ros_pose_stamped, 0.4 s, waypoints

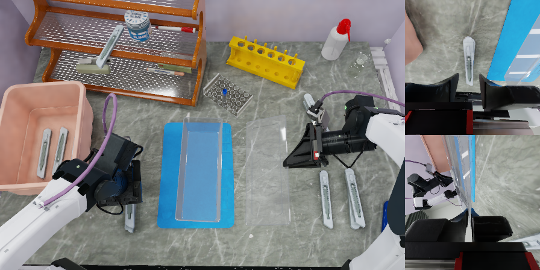R 295 -193 93, 6 88 -48, 0 -48 -88, 7. L 205 212 61, 29 1 -96, 9 -100 1, 54. Camera 14 -5 845, 42 3 -91, 2 -100 -3
right_pose: {position: {x: 0.2946, y: -0.1930, z: 0.0926}, orientation: {x: -0.860, y: 0.014, z: -0.027, w: 0.510}}
right_gripper: {position: 0.0071}
left_pose: {position: {x: 0.2046, y: 0.2116, z: 0.0611}, orientation: {x: 0.988, y: 0.044, z: 0.147, w: 0.001}}
left_gripper: {position: 0.0535}

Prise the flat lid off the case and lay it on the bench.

right_pose: {position: {x: 0.2833, y: -0.1943, z: 0.0574}, orientation: {x: -0.869, y: 0.009, z: -0.006, w: 0.494}}
right_gripper: {position: 0.0000}
left_pose: {position: {x: 0.2103, y: 0.2123, z: 0.0651}, orientation: {x: 0.984, y: 0.049, z: 0.169, w: -0.008}}
left_gripper: {position: 0.0544}
